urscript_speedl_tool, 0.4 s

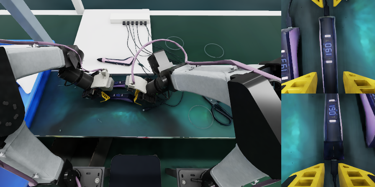R -17 525 248, -63 78 3, 9 4 99, 17. L -139 515 262, 63 77 -7, -11 0 -99, 32. Camera 563, 0 89 45, 100 0 0

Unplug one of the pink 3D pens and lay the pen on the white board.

speedl(in_tool([-0.012, 0.000, 0.014, -0.01, 0.00, 0.00]), a=5) # right
rq_move(209) # right
speedl(in_tool([-0.013, 0.002, 0.019, 0.00, 0.00, 0.01]), a=5) # left
rq_move(169) # left
